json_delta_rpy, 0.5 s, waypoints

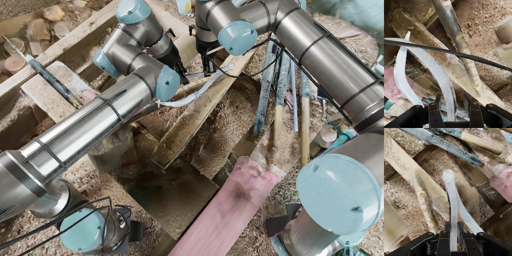R 500 -2 312, 0 0 -100, -99 -16 0, 16. L 490 77 302, 6 -38 -93, 99 16 -1, 44. Camera -17 48 968, 42 1 -91, -2 -100 -2

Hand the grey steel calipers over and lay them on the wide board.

{"right": {"position": {"x": 0.6, "y": -0.2, "z": 0.4}, "rotation": {"roll": 0.0, "pitch": -0.1, "yaw": 0.0}, "grip": 0.00}, "left": {"position": {"x": -0.1, "y": -0.5, "z": -0.5}, "grip": 0.05}}
